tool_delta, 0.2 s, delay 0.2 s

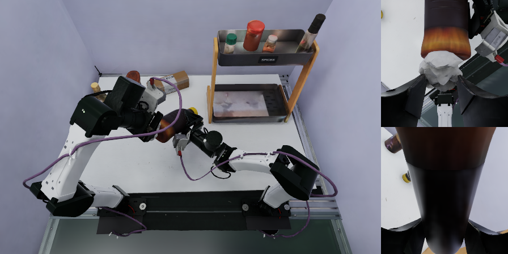R -27 721 468, -75 -5 66, 33 -90 30, 54. L -137 613 354, 38 80 46, 77 0 -64, 49. Camera 949, 0 86 51, 100 0 0

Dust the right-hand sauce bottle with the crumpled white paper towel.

R490468497509499413460 L498506561499488501457
